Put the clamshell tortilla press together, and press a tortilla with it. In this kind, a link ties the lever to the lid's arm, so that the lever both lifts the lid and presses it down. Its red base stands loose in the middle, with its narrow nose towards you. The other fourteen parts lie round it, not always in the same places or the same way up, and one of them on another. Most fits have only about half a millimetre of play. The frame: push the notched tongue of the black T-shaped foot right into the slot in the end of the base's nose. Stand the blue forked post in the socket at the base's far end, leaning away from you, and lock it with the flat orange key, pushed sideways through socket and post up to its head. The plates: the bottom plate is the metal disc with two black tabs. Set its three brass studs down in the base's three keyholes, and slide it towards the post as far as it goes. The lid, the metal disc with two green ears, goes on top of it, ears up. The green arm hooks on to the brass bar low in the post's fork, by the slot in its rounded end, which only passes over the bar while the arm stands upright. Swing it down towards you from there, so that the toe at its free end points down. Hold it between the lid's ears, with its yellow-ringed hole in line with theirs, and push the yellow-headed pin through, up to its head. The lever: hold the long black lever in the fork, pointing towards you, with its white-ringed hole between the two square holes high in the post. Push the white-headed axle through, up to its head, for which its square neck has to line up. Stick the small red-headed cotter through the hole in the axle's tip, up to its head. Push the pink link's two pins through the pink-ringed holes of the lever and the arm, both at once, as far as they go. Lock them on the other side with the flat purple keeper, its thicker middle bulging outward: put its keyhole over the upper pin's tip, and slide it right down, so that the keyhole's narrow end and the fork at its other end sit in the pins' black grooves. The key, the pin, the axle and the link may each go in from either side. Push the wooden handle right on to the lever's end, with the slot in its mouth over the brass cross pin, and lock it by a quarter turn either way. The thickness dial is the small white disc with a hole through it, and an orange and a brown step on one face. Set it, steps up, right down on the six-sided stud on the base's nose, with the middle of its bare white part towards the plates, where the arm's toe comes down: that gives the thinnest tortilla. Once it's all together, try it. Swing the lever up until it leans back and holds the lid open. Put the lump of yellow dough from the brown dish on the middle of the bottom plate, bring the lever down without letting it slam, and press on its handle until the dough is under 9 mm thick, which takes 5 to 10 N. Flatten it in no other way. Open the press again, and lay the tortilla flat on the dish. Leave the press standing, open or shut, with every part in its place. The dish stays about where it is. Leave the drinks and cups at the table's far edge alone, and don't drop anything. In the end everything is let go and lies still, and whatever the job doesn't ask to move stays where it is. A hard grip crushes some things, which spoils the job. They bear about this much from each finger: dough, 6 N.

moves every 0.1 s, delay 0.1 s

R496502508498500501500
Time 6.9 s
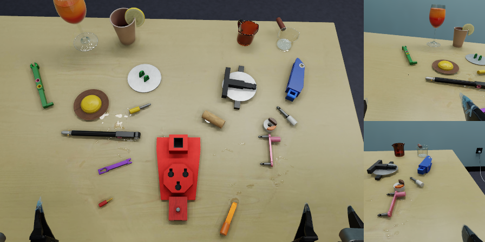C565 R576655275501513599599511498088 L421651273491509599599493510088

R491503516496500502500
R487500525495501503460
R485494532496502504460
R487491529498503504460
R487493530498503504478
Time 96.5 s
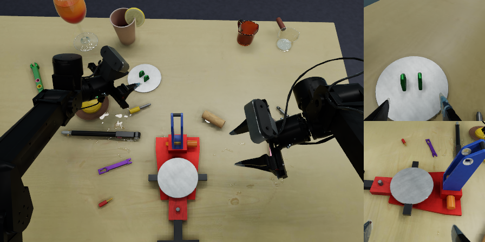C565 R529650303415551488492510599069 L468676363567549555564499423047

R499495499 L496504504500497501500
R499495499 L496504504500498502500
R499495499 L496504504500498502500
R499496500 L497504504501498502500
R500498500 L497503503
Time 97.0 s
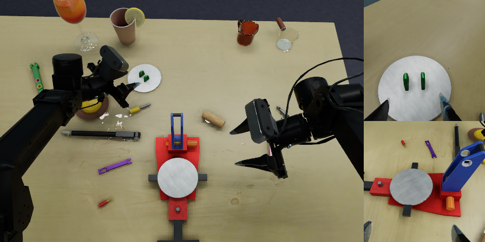C565 R529649303414550489492509599069 L468676364566550556565499424047

L498501502
hold
hold
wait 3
L508506506
L514510511
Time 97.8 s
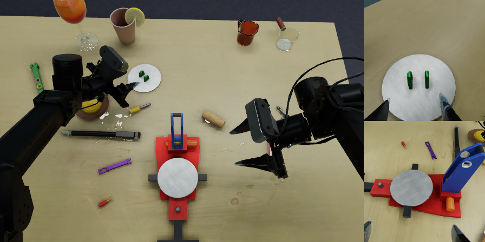C565 R529649303414550488492509599069 L467677365565550557566501424047

L513509510
L513506507
L511503507
L509504508
L508504505
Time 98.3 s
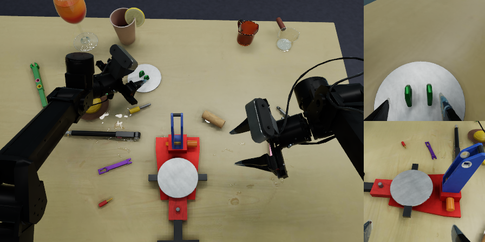C565 R529649303414550488492509599069 L472681370565549558565502424047

L507503503
L507502503
L507503504
L507503504
L506502503
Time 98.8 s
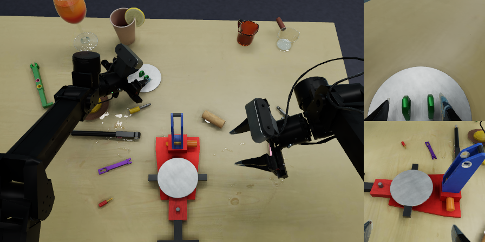C565 R529649303414550488492509599069 L474683372565550557565502424047

L504500501
L503499500
L502499500
L502499500
L502498500
L502498500
